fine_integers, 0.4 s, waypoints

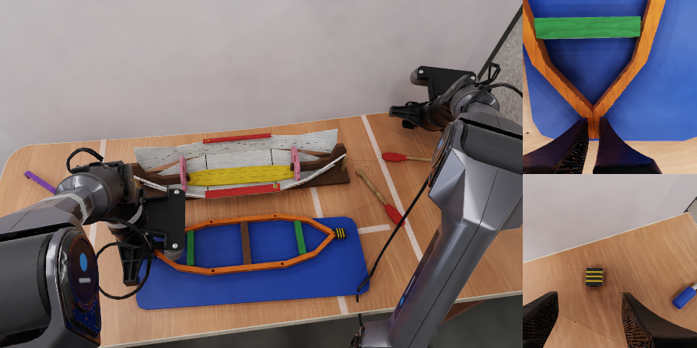R 471 -412 45, 55 -17 -82, -30 -95 0, 53. L 249 179 21, 0 1 -100, -100 2 0, 9. Camera -31 6 646, 56 -7 -83, -12 -99 0
47119,-41203,4545,28803,-4442,9042,5307,24949,17937,2082,-21980,22432,112,908

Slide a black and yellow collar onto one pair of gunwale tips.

47117,-41198,4552,28796,-4433,9021,5422,24835,16977,2183,-21977,22466,111,212
